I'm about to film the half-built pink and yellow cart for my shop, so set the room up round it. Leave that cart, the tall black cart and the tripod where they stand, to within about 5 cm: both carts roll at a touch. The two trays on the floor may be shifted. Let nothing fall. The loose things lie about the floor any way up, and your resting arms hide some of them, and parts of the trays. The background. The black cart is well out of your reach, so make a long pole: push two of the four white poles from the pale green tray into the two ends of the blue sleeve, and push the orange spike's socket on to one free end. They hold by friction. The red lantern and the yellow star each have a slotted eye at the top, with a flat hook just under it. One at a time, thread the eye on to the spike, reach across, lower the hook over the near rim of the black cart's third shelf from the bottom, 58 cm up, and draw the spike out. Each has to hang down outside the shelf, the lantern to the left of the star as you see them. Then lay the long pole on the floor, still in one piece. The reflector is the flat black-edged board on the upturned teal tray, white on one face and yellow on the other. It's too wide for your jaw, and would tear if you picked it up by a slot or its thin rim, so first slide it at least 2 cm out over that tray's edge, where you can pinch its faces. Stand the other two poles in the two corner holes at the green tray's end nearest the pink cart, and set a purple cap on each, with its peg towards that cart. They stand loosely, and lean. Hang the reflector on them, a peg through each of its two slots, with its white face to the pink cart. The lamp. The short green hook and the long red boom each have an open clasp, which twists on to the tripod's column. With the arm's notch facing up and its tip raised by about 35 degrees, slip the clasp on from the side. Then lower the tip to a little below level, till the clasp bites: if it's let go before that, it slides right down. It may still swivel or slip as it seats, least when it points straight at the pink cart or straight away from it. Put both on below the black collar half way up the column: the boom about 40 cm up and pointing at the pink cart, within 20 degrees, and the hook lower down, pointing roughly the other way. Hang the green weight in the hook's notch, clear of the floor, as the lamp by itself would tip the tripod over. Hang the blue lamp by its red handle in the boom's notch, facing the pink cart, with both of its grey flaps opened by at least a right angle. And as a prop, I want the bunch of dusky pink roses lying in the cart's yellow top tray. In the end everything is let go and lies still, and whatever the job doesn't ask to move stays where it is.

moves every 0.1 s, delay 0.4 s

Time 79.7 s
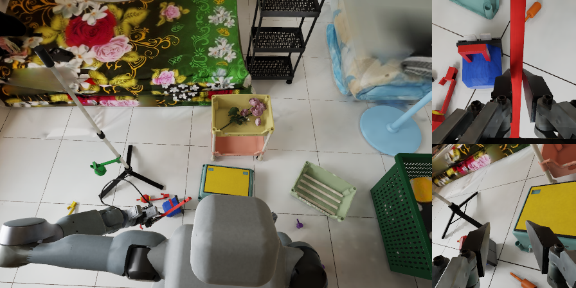C563 R525814335442539572578553534038e595757200 L447834325553581524538502408012e372697272

L532495511502500495490
L535495512503500494490
L532496510503501495490
L532496511503500495490
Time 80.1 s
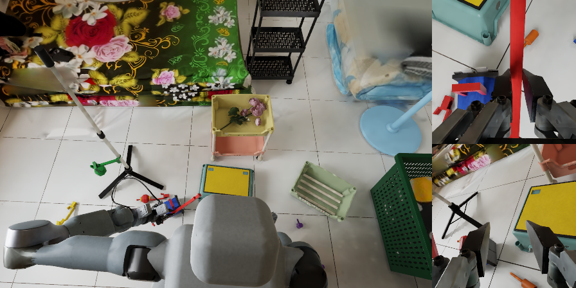C563 R525814335442539572578553534038e595757200 L461833328559576526538502408012e372706271

L535496512503500495490
L532497510503500495490
L531498511503500495490
L533500512503500495490
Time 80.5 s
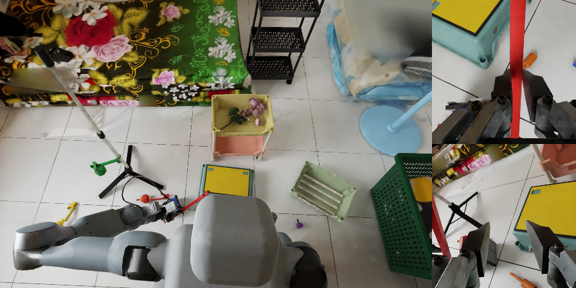C563 R525814335442539572578553534038e595757200 L474832332564571529538503408012e373715271

L530501512502500495490
L528505512502500495490
L528508511502500496490
L527508509502500496490
